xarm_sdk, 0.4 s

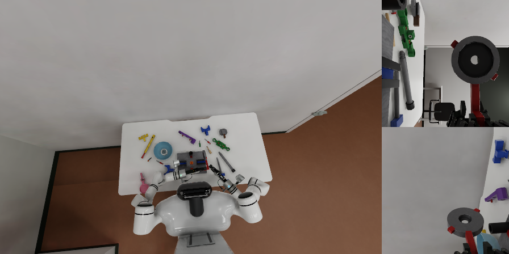R 227 -134 177, 79 61 0, 0 1 -100, 23. L 220 -87 179, 13 -99 -1, 1 -1 100, 12. Camera 74 11 1396, 36 -2 -93, -10 -100 -1
right.set_servo_cartesian([227.2, -134.1, 177.1, -89.9, 0.4, -52.4])
right.set_gripper_position(338)
left.set_servo_cartesian([219.8, -87.3, 179.4, 90.7, 0.5, 7.6])
left.set_gripper_position(174)

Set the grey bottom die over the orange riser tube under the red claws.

right.set_servo_cartesian([217.6, -142.8, 176.9, -90.0, 0.4, -52.5])
left.set_servo_cartesian([219.9, -87.3, 179.2, 90.7, 0.5, 7.5])
left.set_gripper_position(0)
